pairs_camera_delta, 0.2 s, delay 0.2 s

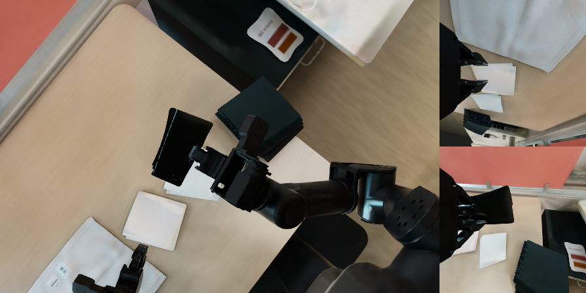R -55 18 860, -51 -25 82, 71 42 57, 9. L -227 311 1047, 15 -51 85, 23 -82 -53, 35. Camera 1137, 1 -5 -100

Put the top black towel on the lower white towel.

R: position x=-52 y=+18 z=+8 rotation rx=+0.0 ry=-0.1 rz=-7.1 grip=-9 | L: position x=+0 y=+0 z=+0 grip=+1
